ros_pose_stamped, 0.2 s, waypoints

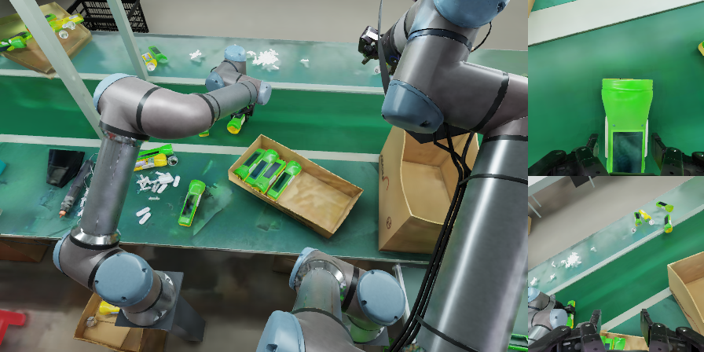R 397 -249 553, 65 1 -76, -38 -87 -33, 49. L 759 124 22, 0 0 -100, 25 97 0, 63. Camera -176 -35 936, 57 3 -82, 7 -100 1
right_pose: {position: {x: 0.3974, y: -0.2487, z: 0.5525}, orientation: {x: -0.907, y: 0.243, z: -0.332, w: 0.092}}
right_gripper: {position: 0.0493}
left_pose: {position: {x: 0.7594, y: 0.1241, z: 0.0220}, orientation: {x: -0.127, y: -0.992, z: -0.002, w: 0.001}}
left_gripper: {position: 0.0630}

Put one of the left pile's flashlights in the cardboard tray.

right_gripper: {position: 0.0491}
left_pose: {position: {x: 0.7599, y: 0.1249, z: 0.0170}, orientation: {x: -0.127, y: -0.992, z: -0.002, w: 0.002}}
left_gripper: {position: 0.0626}
